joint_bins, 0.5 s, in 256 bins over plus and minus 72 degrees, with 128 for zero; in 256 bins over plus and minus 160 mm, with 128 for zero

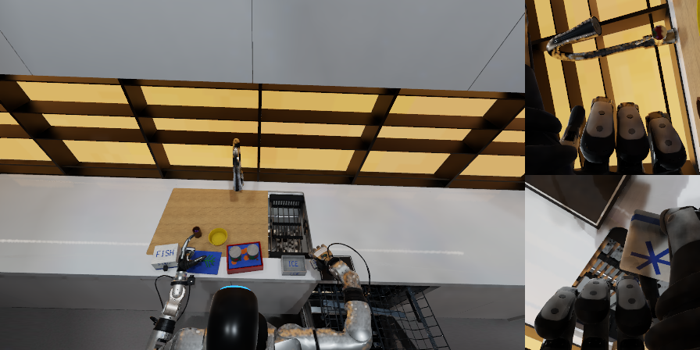R joints -35 -97 47 11 -10 -33 13, 294 -293 79, -3 1 -100, -93 -36 2, 37, tips -7 -70 143, -7 -122 144, 3 -82 91, 19 -84 92, 32 -91 85. L joints 10 45 2 -17 -27 -10 12, 321 194 150, 53 -81 23, 81 57 15, 82, tips -13 51 139, -15 155 138, 6 89 85, 19 95 84, 32 100 78. Camera -66 -42 963, 71 -1 -71, 1 -100 3

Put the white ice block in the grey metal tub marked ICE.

109 150 125 155 99 83 119 74 128 128 128 128 128 128 128 128 128 128 128 128 128 128 128 128 128 128 128 128 128 128 255 128 128 128 128 128 128 128 128 128 128 128 128 128 128 128
